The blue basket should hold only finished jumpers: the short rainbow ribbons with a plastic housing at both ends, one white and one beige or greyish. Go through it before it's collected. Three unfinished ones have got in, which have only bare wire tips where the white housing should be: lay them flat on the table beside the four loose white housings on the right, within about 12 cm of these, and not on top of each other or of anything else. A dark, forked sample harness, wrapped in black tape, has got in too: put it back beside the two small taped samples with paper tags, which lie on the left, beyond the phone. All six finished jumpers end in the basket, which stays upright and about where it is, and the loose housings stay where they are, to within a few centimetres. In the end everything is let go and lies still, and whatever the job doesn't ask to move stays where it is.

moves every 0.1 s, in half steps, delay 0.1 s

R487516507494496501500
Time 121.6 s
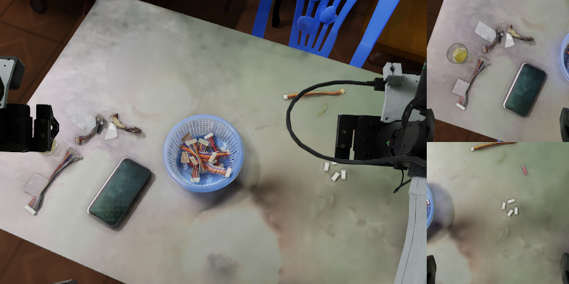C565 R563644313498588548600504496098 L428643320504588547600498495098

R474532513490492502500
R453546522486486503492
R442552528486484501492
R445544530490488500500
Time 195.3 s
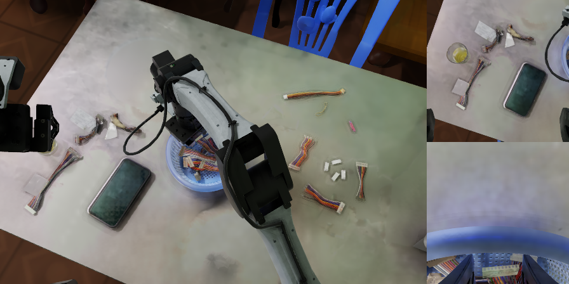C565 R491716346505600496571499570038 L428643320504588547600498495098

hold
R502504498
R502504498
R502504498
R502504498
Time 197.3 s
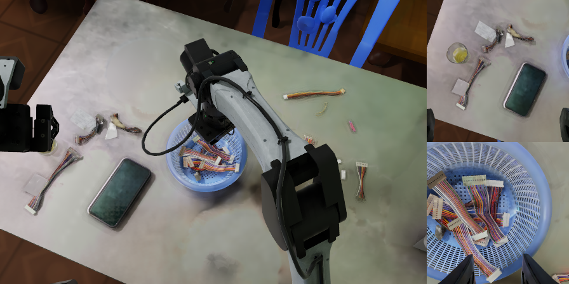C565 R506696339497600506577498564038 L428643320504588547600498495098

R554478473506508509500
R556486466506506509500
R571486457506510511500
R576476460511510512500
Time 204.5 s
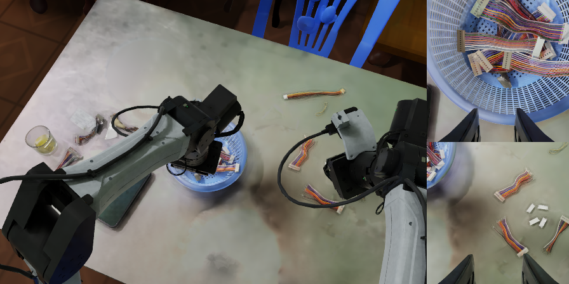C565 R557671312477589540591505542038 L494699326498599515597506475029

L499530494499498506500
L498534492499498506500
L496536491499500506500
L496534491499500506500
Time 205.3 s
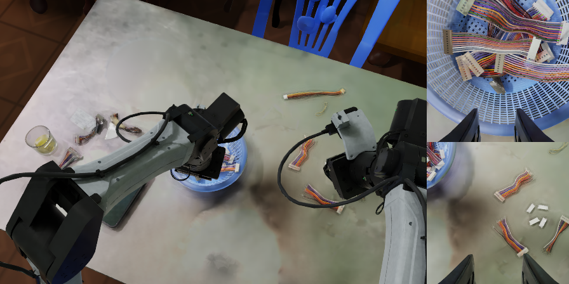C565 R557671312477589540591505542038 L495703325499599516597505475029

L495522495
L493518495
L493518495
L493518495
L493518495
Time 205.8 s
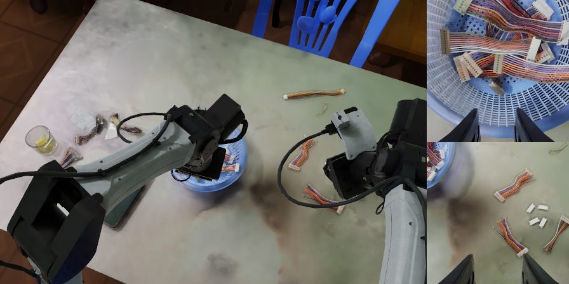C565 R557671312477589540591505542038 L496704325499599516597505475029

L493514497
L496508499
hold
hold
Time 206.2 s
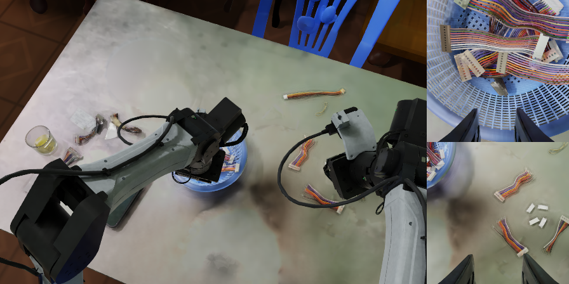C565 R557671312477589540591505542038 L495706324496599515597508476029

hold
L500506500
L500512498
L497524496
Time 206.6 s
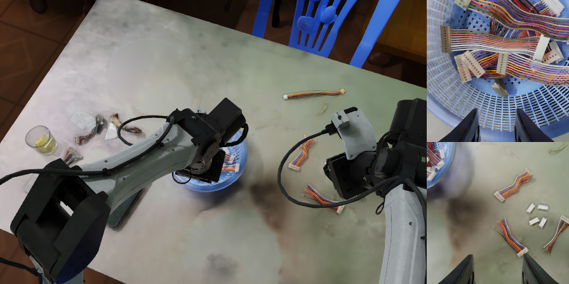C565 R557671312477589540591505542038 L495707324496599516597508476029

L497532495
L495536497
L496534501
L498524500
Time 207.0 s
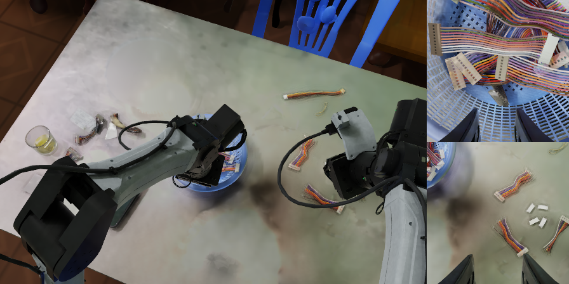C565 R557671312477589540591505542038 L495712324496599516597508476029

L498520502
L499516506
L499516506
L497516507
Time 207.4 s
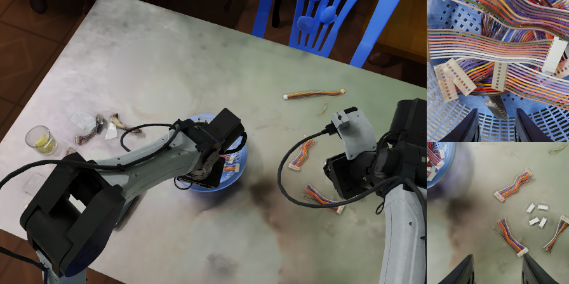C565 R557671312477589540591505542038 L495716325496599516597508476029

L497514507
L497512505
L497508505
L495508503
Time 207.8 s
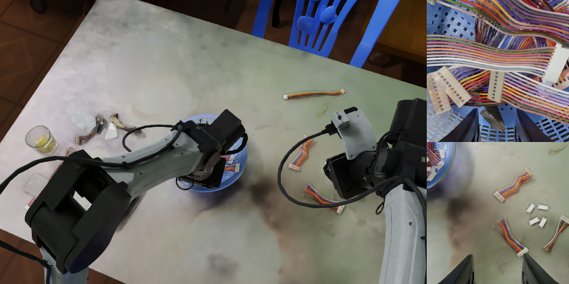C565 R557671312477589540591505542038 L495718325496599516597508476029

L496506503
L496504501
L496502501
L496502501
L496502501
L496502501
L496502501
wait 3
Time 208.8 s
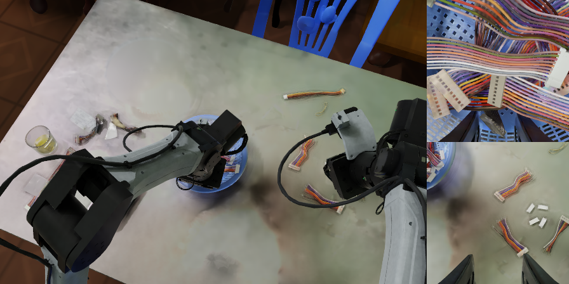C565 R557671312477589540591505542038 L496718325496599516597508475029

hold
hold
hold
hold
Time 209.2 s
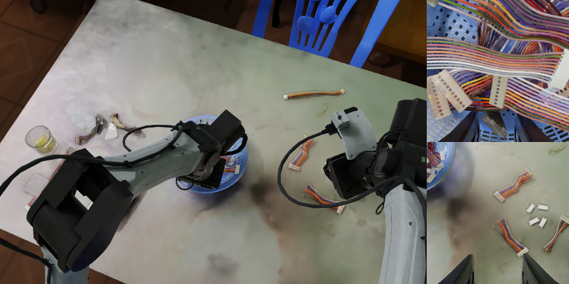C565 R557671312477589540591505542038 L495719325496599516596508475029

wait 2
L502500500500500498494
L502500500500500498494
L502498500502500498489
L502498502502500498489
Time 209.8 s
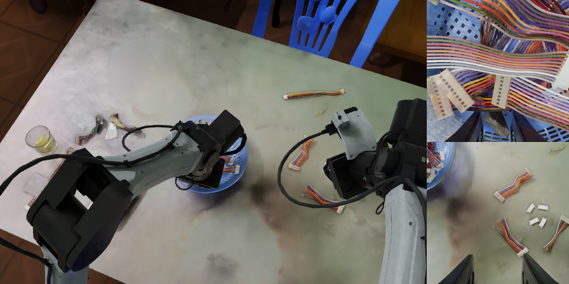C565 R557671312477589540591505542038 L495719325496599516596508475022

L502496502502500500490
L502496502502500500490
L502496502502500500494
L502496500500500498494
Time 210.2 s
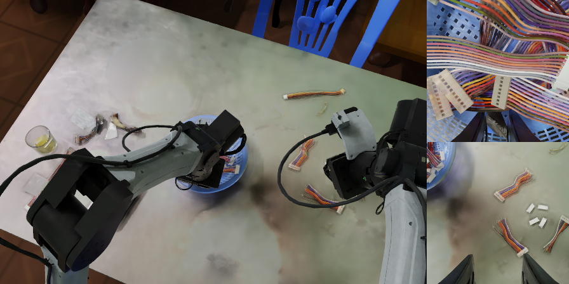C565 R557671312477589540591505542038 L495719325496599516596508475018

L506484507494500499494
L511470514490498500504
L515460513478496502500
L520456510470494504500
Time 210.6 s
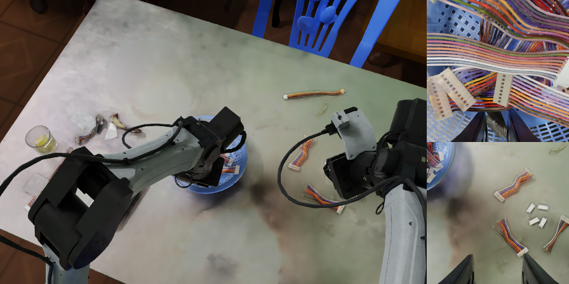C565 R557671312477589540591505542038 L494717325493599510596509475018

L523462501464488503500
L524466499464484501500
L528470496465478499500
L529472494467472497500
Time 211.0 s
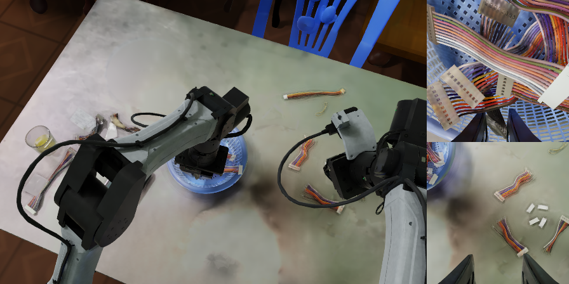C565 R557671312477589540591505542038 L495712323486598487597511477018

L531472490470466494500
L531472483472462491500
L532466475477460488500
L531460471481458488500
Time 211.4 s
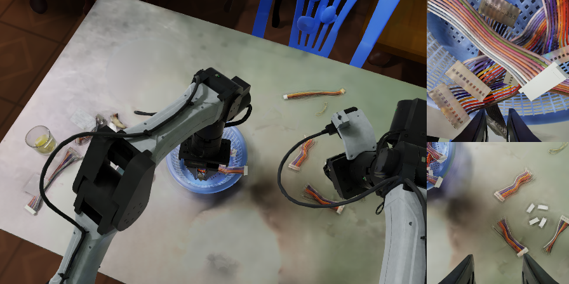C565 R557671312477589540591505542038 L497708320490594468599507490018

L529460463486466491500
L531456461490472492504
L526450458496478493504
L519444455499484494500
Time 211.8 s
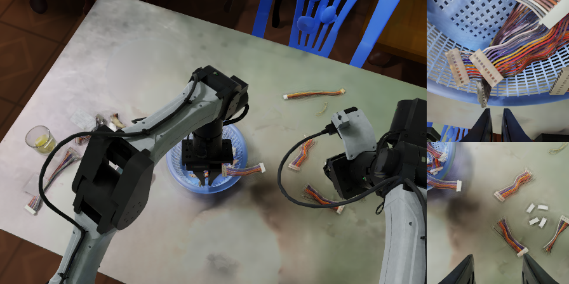C565 R557671312477589540591505542038 L500706316498592460600504505010

L518434460507488494504
L500500500500500500500
L500500500500500500504
L500506500498502500504
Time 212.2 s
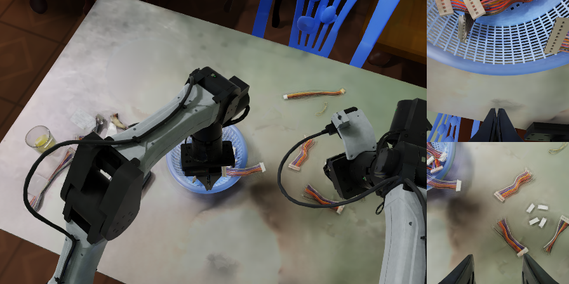C565 R557671312477589540591505542038 L501701313501592461600502509002

hold
L502500500500500500504
hold
L502476498508500498514
L501454496514502497507
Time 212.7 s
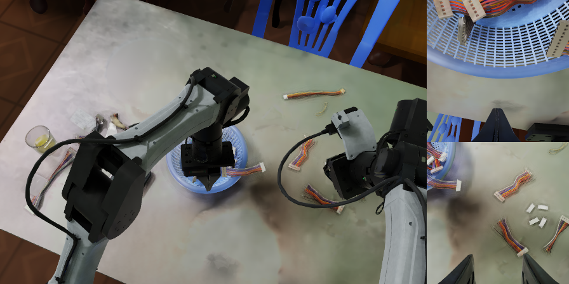C565 R557671312477589540591505542038 L501702313501592460600503509003

L487432498526504499506
L472412504536506499500
L447416513539508500508
L431434520539510502506
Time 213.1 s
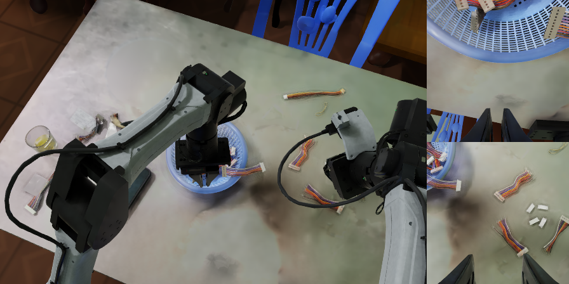C565 R557671312477589540591505542038 L498693313502595469600500507012

L422454526536514505500
L411460532536516505505
L407460533538520505505
L415460525534522505500
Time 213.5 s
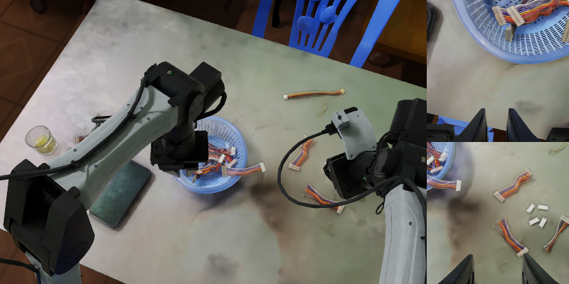C565 R557671312477589540591505542038 L487686316502599486600499502019

L417460525534524505505
L415462525535526503505
L419464523531524504500
L419460523531524504506
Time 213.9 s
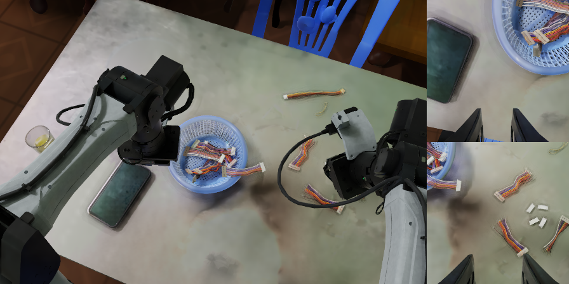C565 R557671312477589540591505542038 L475681320502600503600498493024

L419460525533526501506
L422464520531526502500
L430464516527524501505
L443468512523524501500
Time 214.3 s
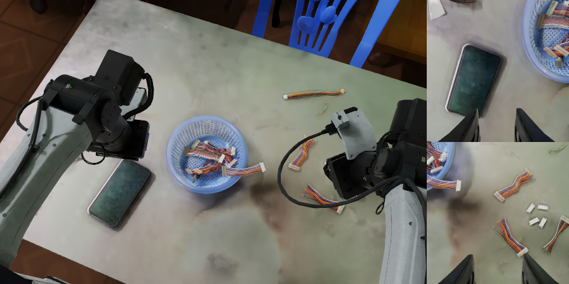C565 R557671312477589540591505542038 L462676324505598519599498484031

L455474509518520500500
L465476507516518499500
L475478505514516497500
L482480502512514498500
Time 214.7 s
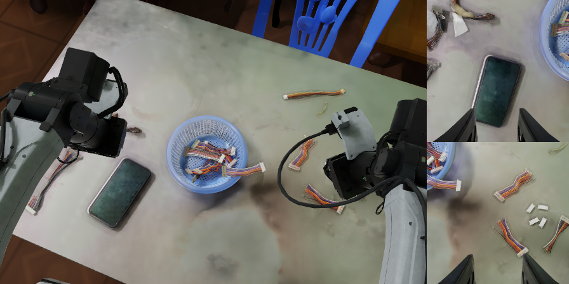C565 R557671312477589540591505542038 L454673327506596527597500477034

L486482501512512498500
L488482500511510496500
L488482500509508496500
L488482500509508496500
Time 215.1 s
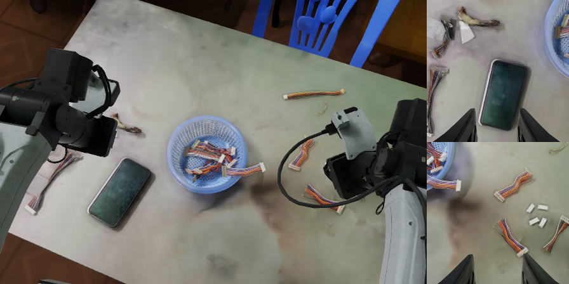C565 R557671312477589540591505542038 L451671327508595531596501473034

L490484502509508496500
L496486499507506496500
L500488498505506497500
L502488498505504497500
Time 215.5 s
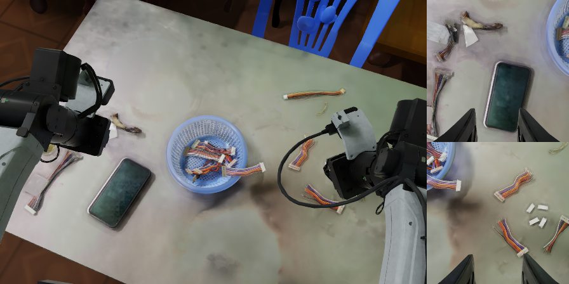C565 R557671312477589540591505542038 L449670328510594533596500470034

L502490498
L502488498
L502490498
L502490498
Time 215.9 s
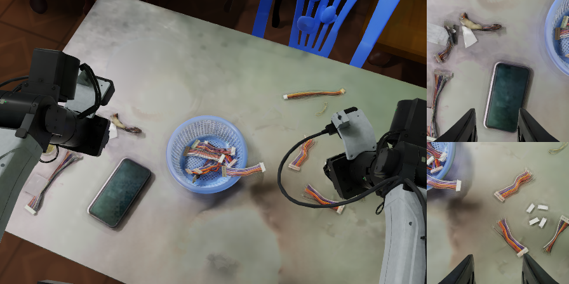C565 R557671312477589540591505542038 L449670328511594533595500469034

L502494500
hold
hold
hold
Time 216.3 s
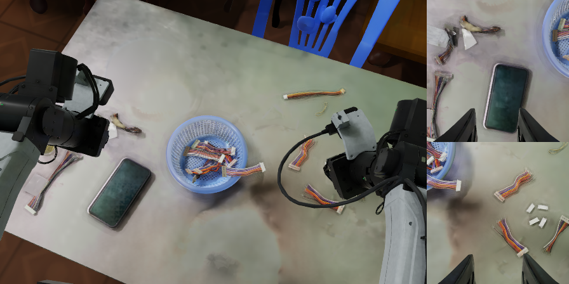C565 R557671312477589540591505542038 L449669328511593535595500469034

R493502507498494498500
R487506517496486499500
R480514522493474495500
R474512524492464491500
R470512522492454489500
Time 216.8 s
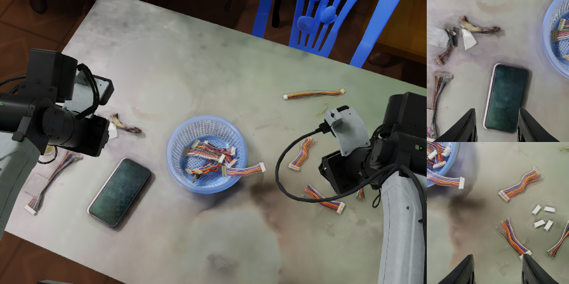C565 R555675314474591533587507548038 L449669328511593535595500469034

R470514522491450487500
R470518522493448485500
R468518523493448485500
R470516522495446485500
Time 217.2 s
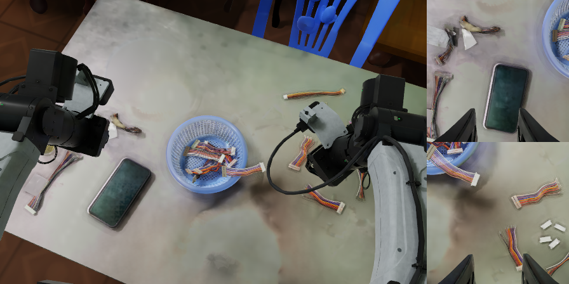C565 R549679317471594520573508568038 L449669328511593535595500469034

R470518522495446485500
R470518522494446483500
R470520522494446483500
R472520522496446482500
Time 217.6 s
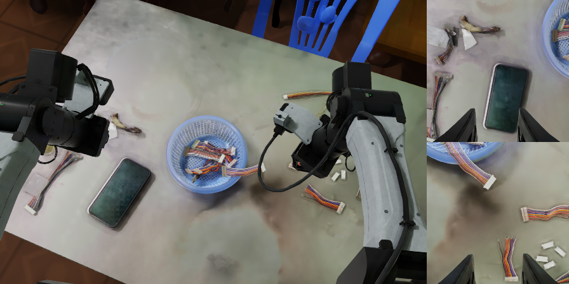C565 R544684320474596507552508585038 L449669328511593535595500469034

R474520522498448482500
R472520522498446480500
R472520522498446480500
R474522522500446480500
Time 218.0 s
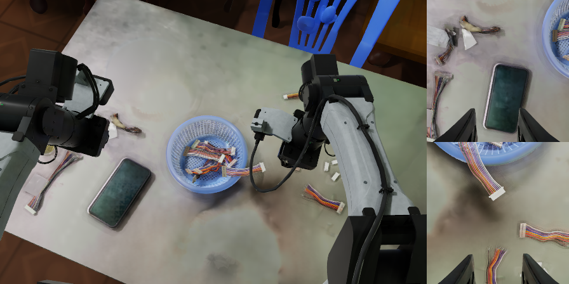C565 R539689323481598498528507596038 L449669328511593535595500469034

R474522522500448480500
R474522524502448479500
R473522528502446481500
R481528516503452483500
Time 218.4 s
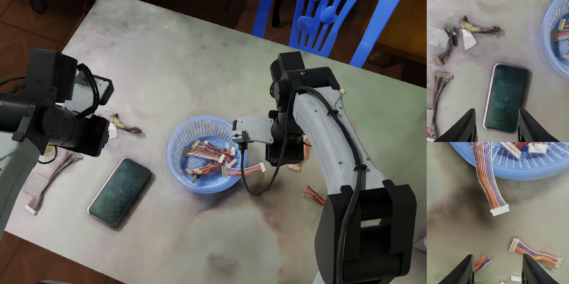C565 R534694325492599492502508600038 L449669328511593535595500469034

R487532509503460487500
R494532499502468489500
R497536486496474491500
R500534488497478495500
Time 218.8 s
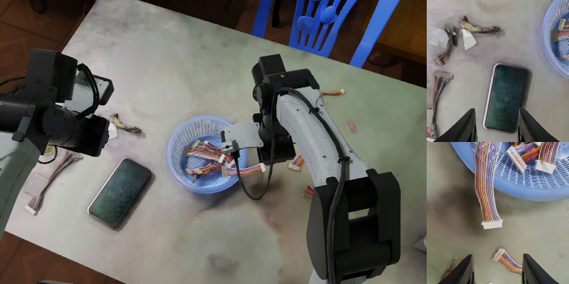C565 R531698327498600493483506598038 L449669328511593535595500469034

R498530490497482496500
R498526490497484496500
R496526491497486496500
R498522490497488496500
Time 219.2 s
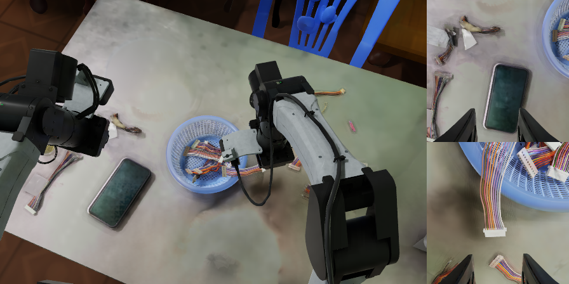C565 R531701327500600494476506597038 L449669328511593535595500469034

R498520490498490498500
R498520492500490498500
R498516492500492498500
R500510492498492498500
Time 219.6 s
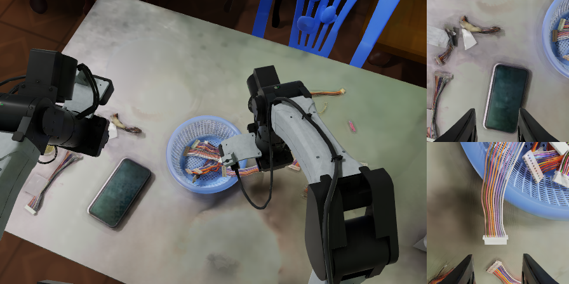C565 R531704326500600494472506596038 L449669328511593535595500469034

R499504494
R499504494
R499504494
R499504494
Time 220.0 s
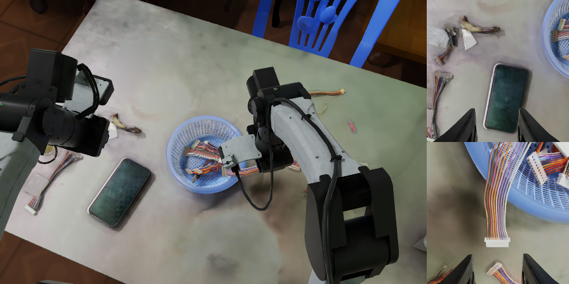C565 R531704326500600494470506595038 L449669328511593535595500469034

R499504494
hold
hold
hold
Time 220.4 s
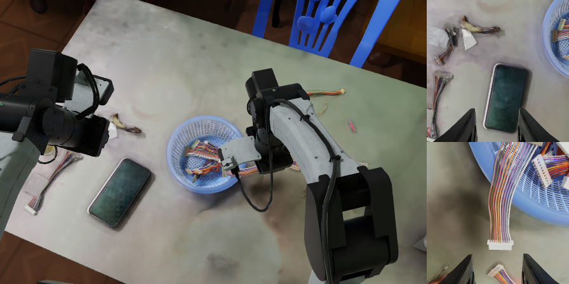C565 R530705325501600493469507595038 L449669328511593535595500469034

hold
R502508498
R501516496
R501520496
R500518498
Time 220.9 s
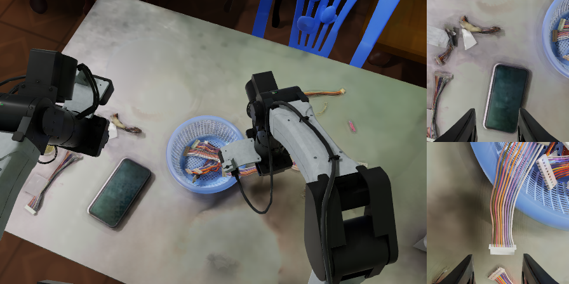C565 R531707325501600493469507595038 L449669328511593535595500469034

R500516500
R500518502
R498520502
R498520502
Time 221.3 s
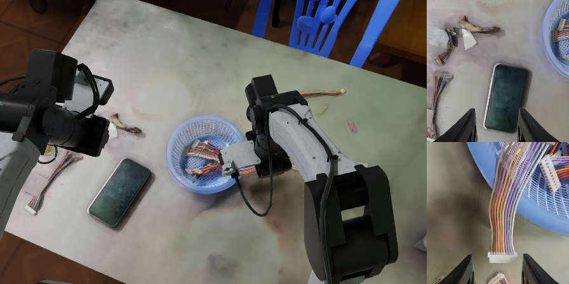C565 R530709325500600494469506595038 L449669328511593535595500469034

R500518500
R500516500
R500512500
R500510498
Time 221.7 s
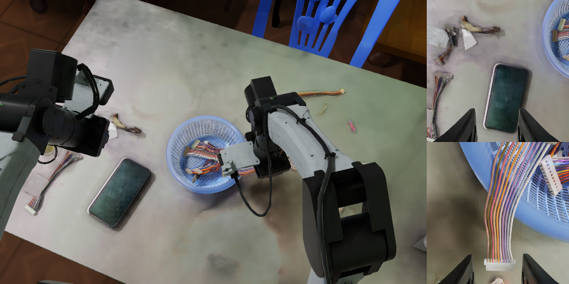C565 R530711325501600494469506595038 L449669328511593535595500469034

R500508498
R500508500
R500506500
hold
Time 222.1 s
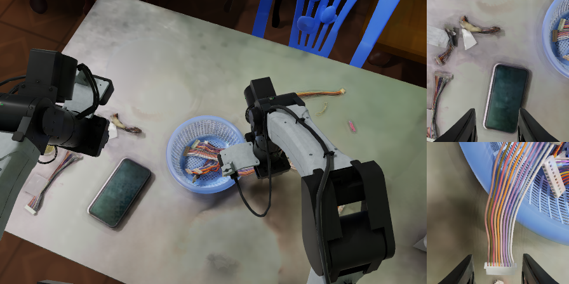C565 R530712325501600493469507595038 L449669328511593535595500469034

hold
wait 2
R500500500500502500494
R500500500500502500494
R500500500500502500489
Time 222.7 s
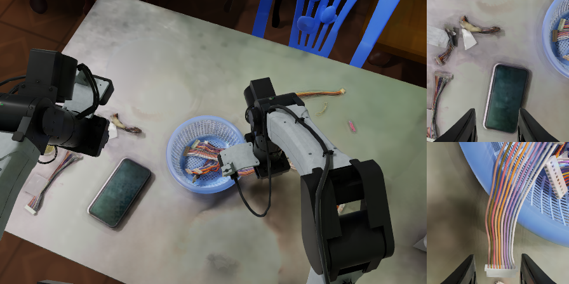C565 R530712325501600493469507595035 L449669328511593535595500469034

R500500500500500500489
R500500500500500500489
R500500500500500500489
R500500500500500500489
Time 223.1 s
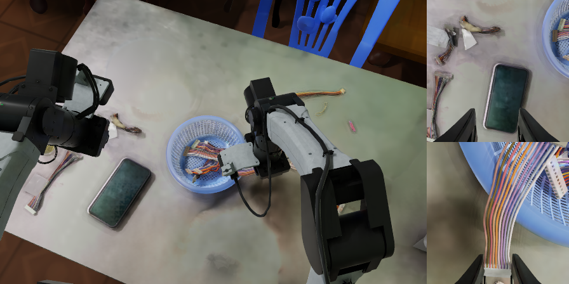C565 R530712325501600493469507595022 L449669328511593535595500469034

R500500500500502500489
R500500500500500500494
R500500502502500500494
R496472511506500501494
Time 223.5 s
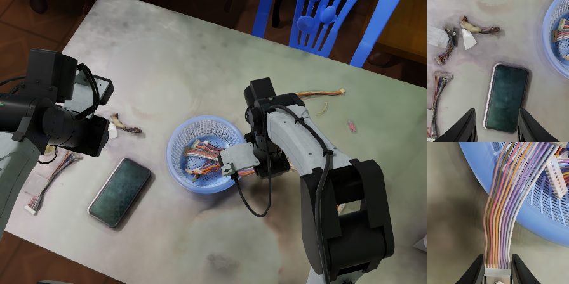C565 R530712325501600493469507595022 L449669328511593535595500469034

R494444520513500503504
R491432526513500503500
R488424529511502502500
R489436525511502502500
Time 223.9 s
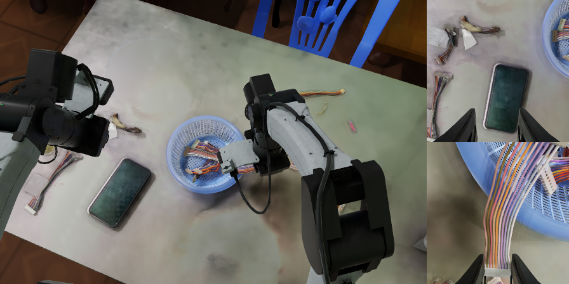C565 R530709326501600493469507595022 L449669328511593535595500469034

R492454520511502502500
R496468511509502502500
R498470509509500502500
R498470509509500502500
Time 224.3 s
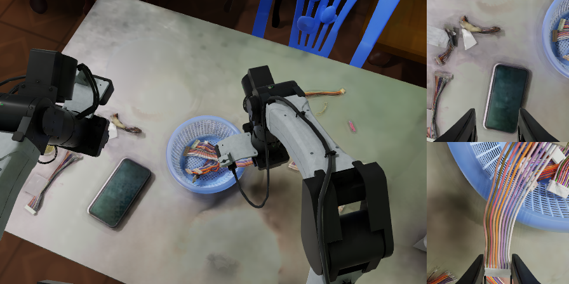C565 R529706328501600495469505595022 L449669328511593535595500469034

R498470509509500502500
R498472509509500502500
R498476509507500503500
R499488504
hold
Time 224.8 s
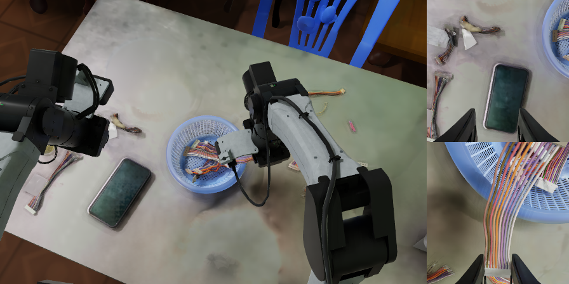C565 R529702329500600498469501595022 L449669328511593535595500469034

hold
hold
R496502501499504496500
R491504506500508492500
R475508515501518485500
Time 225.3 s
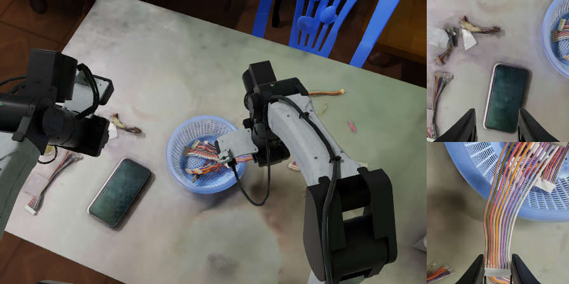C565 R528702329500600499469501595022 L449669328511593535595500469034

R464516522501528477500
R459530527498536470500
R459540529495542466500
R462540532497546464500
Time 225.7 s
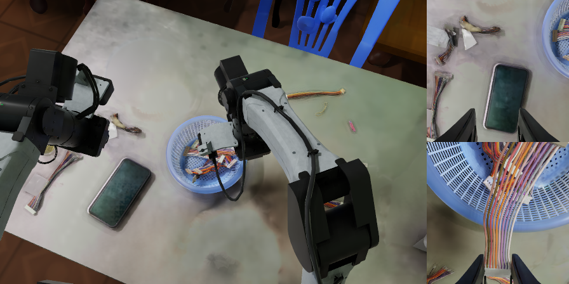C565 R521700332510599500479502598022 L449669328511593535595500469034

R462538534499548464500
R477532525501538473500
R484544522502528481500
R491548514499522486500
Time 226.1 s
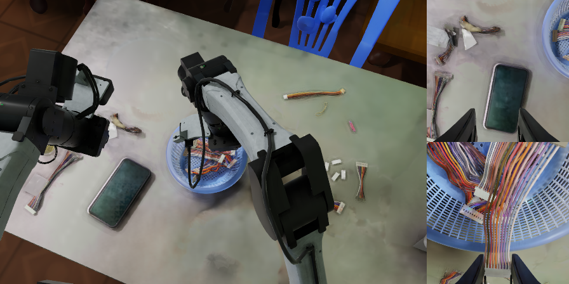C565 R514703337525597495497505600022 L449669328511593535595500469034

R488552511497516486500
R490548502496510489500
R494546499496506491500
R498544500496504493500
